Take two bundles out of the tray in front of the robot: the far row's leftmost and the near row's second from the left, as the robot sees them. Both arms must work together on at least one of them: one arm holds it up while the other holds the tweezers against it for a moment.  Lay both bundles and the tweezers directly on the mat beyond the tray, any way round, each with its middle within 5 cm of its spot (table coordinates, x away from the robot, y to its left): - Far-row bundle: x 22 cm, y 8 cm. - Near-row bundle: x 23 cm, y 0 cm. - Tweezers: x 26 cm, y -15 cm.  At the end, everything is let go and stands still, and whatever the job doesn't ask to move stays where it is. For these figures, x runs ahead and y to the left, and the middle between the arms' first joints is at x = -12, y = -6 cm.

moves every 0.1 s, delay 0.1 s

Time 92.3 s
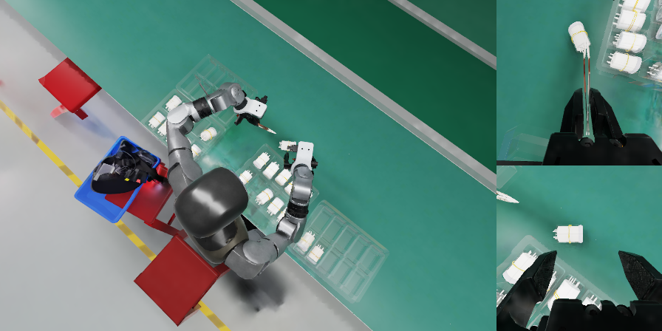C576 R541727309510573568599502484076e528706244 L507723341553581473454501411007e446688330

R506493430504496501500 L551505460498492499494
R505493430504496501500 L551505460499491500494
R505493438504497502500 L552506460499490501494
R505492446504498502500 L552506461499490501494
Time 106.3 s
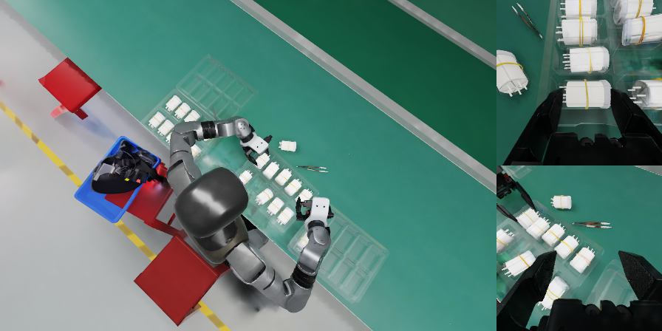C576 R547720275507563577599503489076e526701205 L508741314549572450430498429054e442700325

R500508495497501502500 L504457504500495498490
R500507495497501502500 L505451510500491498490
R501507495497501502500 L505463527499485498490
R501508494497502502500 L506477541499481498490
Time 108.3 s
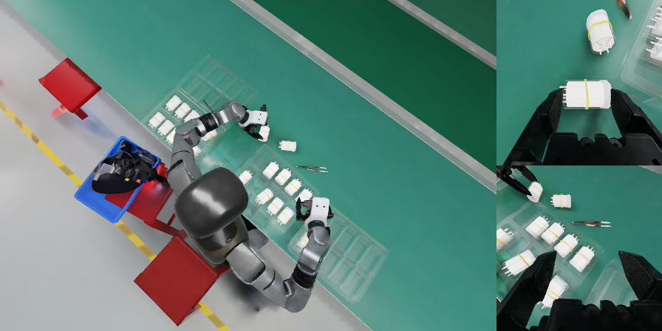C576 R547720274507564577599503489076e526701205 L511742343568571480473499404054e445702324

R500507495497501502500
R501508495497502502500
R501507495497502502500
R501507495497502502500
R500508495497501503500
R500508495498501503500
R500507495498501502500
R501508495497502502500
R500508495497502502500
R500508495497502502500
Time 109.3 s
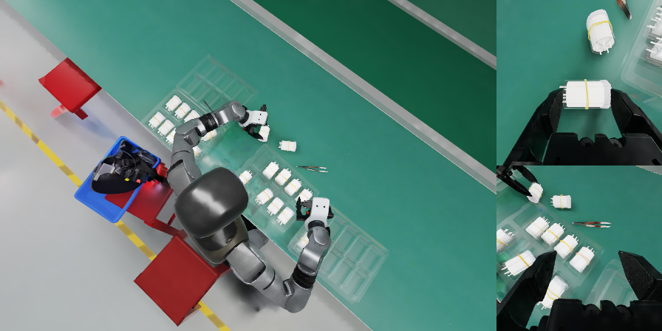C576 R547720275507563577599503489076e526701205 L511742343568571480473499404054e445702324

R500508495497501502500
R500508495497501503500
R500508495497501503500
R500508495497502503500
R500508495497502502500
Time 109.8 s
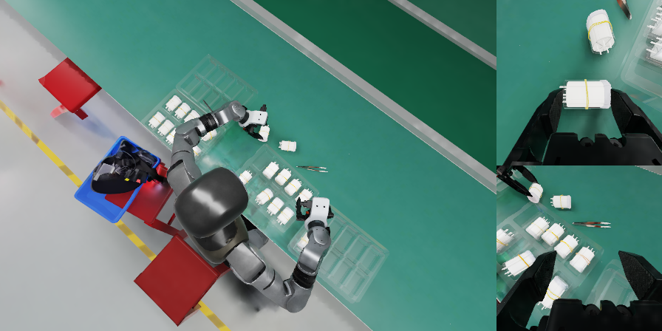C576 R547720275507563577599503489076e526701205 L511742343568571480473499404054e445703324

R501508495497502502500
R500507495497501502500
R500508495497501503500
R500508495497502502500
R501508495497502502500
R500507495497501502500
R500508495497501502500
R501508495497502502500
R501508495497502502500 L500501501500499500525
R500508494497501503500 L500501502500499500525
R500508494497501503500 L500498501500500500518
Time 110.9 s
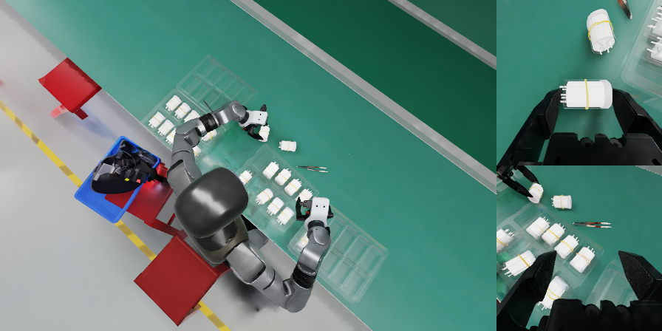C576 R547720275507563577599503489076e526701205 L511743343567571481474499403075e445702324

R500508494497502502500 L502491501
R501508495496502502500 L501476500
R501508495496502502500 L500462501
R500508495497501503500 L493456501
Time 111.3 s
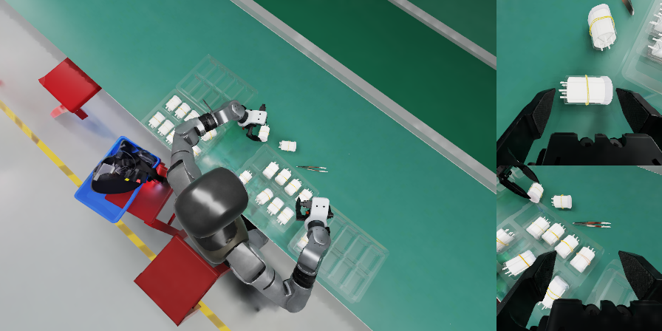C576 R547720275507563577599503489076e526701205 L510739344566573482474500403077e443700325

R500509494497502503500 L485458500
R500509494497502503500 L485468500
R501508494497502502500 L491475499499501497500
R500508494497501502500 L499483499499501497500
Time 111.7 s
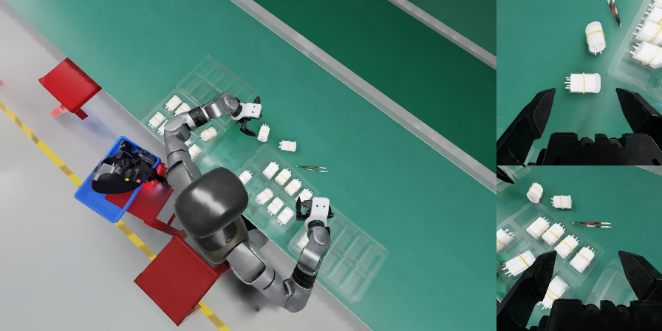C576 R547720275507563577599503489076e526701205 L504729344567572482474499403077e438696326

R500508495497501502500 L500489500
R501507495497502502500 L502493500
R501508494497502502500 L502493501
R501508494497502502500 L502493501
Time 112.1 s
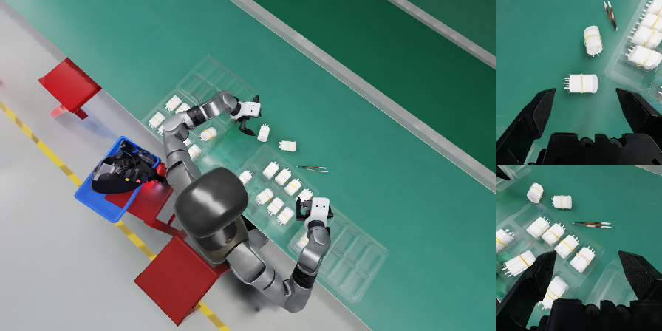C576 R547720275507563577599503489076e526701205 L504728344567572481474498403077e437695326

R500508495497501502500 L502493501
R501507495497501502500 L502493501
R500507495497501502500 L502493501
R501507495497502502500 L502493501
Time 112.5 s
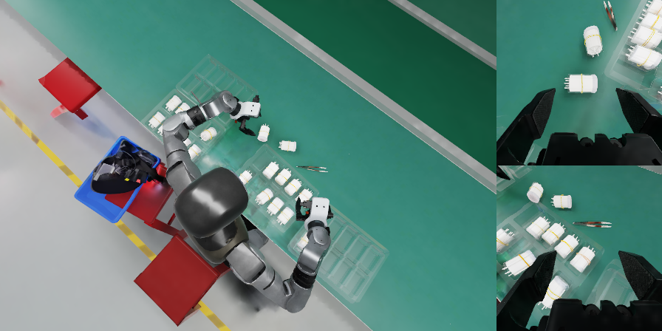C576 R547720275507563577599503489076e526701205 L504728344567572481474498403077e437695326

R501507495497502502500 L502494501
R501507495497502502500 L501496501
R501507495497502502500 L501497501
R501507495497501502500 L501498501
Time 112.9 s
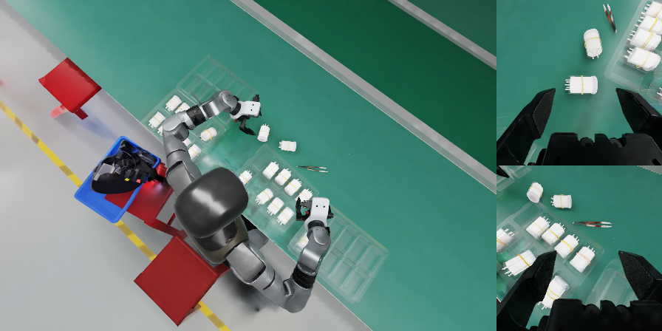C576 R547720275507563577599503489076e526701205 L504726344568571481474499404077e437694326

R500507495497501502500
R500507495497501502500
R501507495497502502500
R501507495497502502500
R501508495497502502500
R500508495497501502500
R500507495497501502500
R500507495497501502500
R500508495497502502500
R501508495497502502500
R500508495497502503500
R500508495497501503500
R500508494497501502500
R501507495497502502500
R501508495497502502500
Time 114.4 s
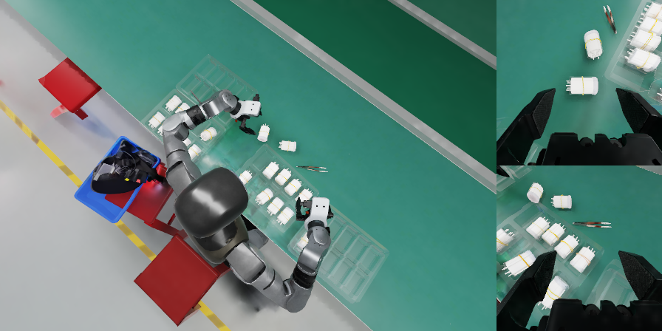C576 R547720275507563577599503489076e526701205 L505726344568571481474499404077e437694327

R501508494497502502500
R500508494497501502500
R500507495497501502500
R501507495497502502500
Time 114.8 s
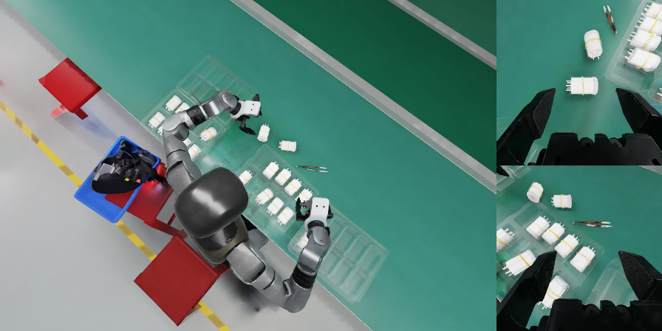C576 R547720275507563577599503489076e526701205 L505726344568571481474499404077e437694327

R501507495497502502500
R501508494497502502500
R501507495497501502500
R501507495497501502500
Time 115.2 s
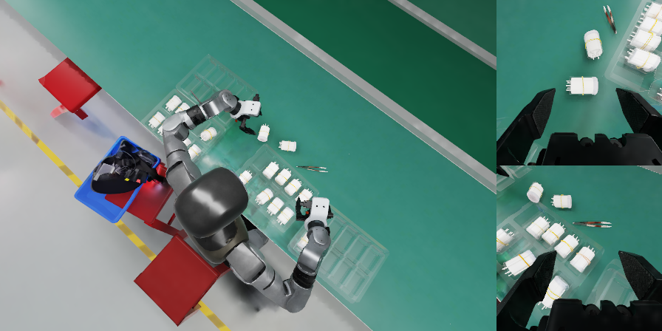C576 R547720275507563577599503489076e526701205 L505726344568571481474499404077e437694327

R501507495497502502500
R501508495497502502500
R501508495497502502500
R500508495497501503500
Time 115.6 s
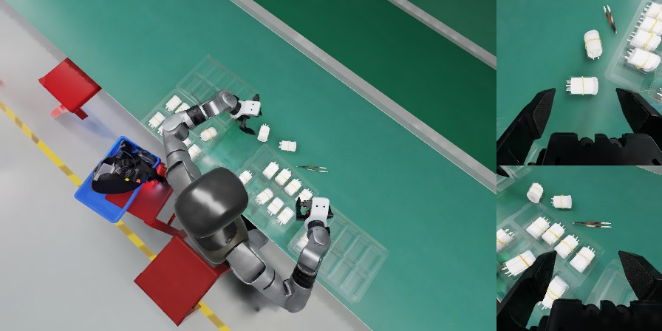C576 R547720275507563577599503489076e526701205 L505726344568571481474499404077e437694327

R500508495497501503500
R500508495497502502500
R501507495497502502500
R500507495497501502500
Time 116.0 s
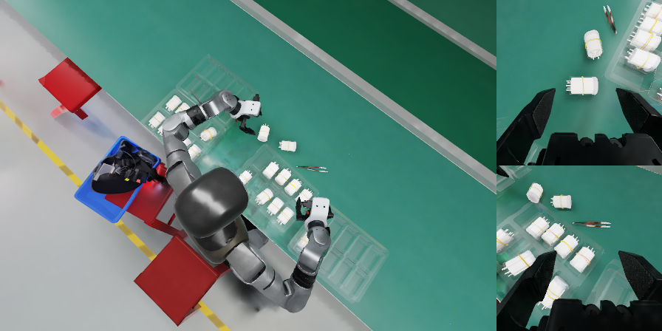C576 R547720275507563577599503489076e526701205 L505726344568571481474499404077e437694327

R500508495497501502500
R501508494497502502500
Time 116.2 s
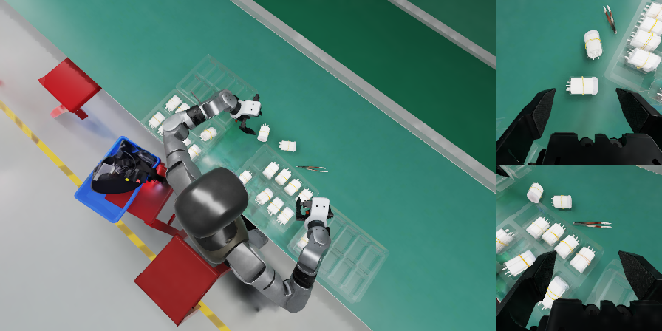C576 R547720275507563577599503489076e526701205 L505726344568571481474499404077e437694327

done
